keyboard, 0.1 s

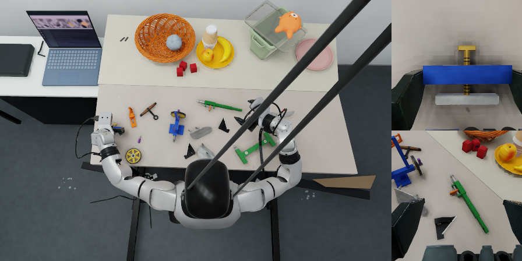R 187 853 361, -65 49 58, 65 -3 76, 82. L -356 1033 341, 1 87 48, 100 -1 -1, 76. Camera 1046, 1 95 31, 100 -1 0

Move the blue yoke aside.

L> x36
